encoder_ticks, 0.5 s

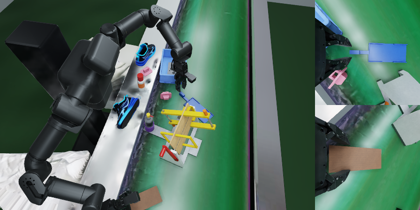R joints 38 -52 -18 -105 -16 34 41, 298 -469 -10, 34 25 -91, 59 -81 0, 90. L joints 89 117 63 -99 86 51 3, 409 341 40, 14 -10 -99, -58 -82 0, 41. Camera 441 -513 1197, -13 50 -86, 97 24 -1
2479,1460,1840,853,1869,2440,2517,90,3055,3379,2762,926,3027,2634,2083,41

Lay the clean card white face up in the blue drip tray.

2669,1586,1742,687,1985,2147,2423,49,3008,3411,2795,947,3133,2714,1970,108
